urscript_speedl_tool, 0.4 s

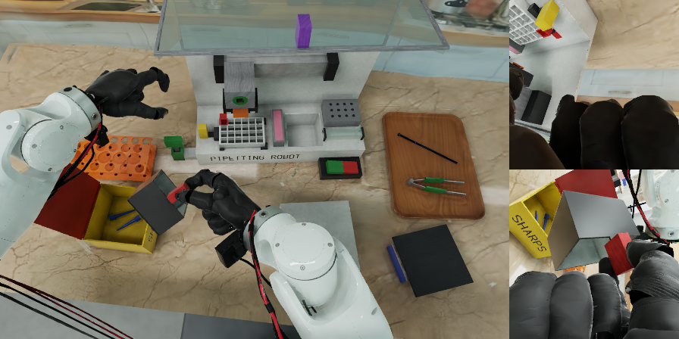R -116 536 198, -97 -17 16, 5 -82 -57, 21, tips -25 -117 187, -9 -151 197, -24 -119 108, -11 -113 98, 0 -120 88. L -184 572 407, 64 76 3, -4 -1 100, 42, tips -51 126 202, -39 172 197, -32 128 106, -16 126 95, -5 130 83. Camera 777, 1 91 41, 100 -1 0

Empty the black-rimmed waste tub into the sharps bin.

speedl(in_tool([0.045, -0.014, 0.105, 0.13, 0.23, 0.28]), a=5) # right
rq_move(255) # right
set_thumb([0.000, 0.000, 0.000]) # right
set_index([0.000, 0.000, 0.000]) # right
set_middle([0.000, 0.000, 0.000]) # right
set_ring([0.000, 0.000, 0.000]) # right
set_little([0.000, 0.000, 0.000]) # right
speedl(in_tool([0.000, 0.000, 0.000, 0.00, 0.00, 0.00]), a=5) # left
rq_move(132) # left
set_thumb([0.000, 0.000, 0.000]) # left
set_index([0.000, 0.000, 0.000]) # left
set_middle([0.000, 0.000, 0.000]) # left
set_ring([0.000, 0.000, 0.000]) # left
set_little([0.000, 0.000, 0.000]) # left
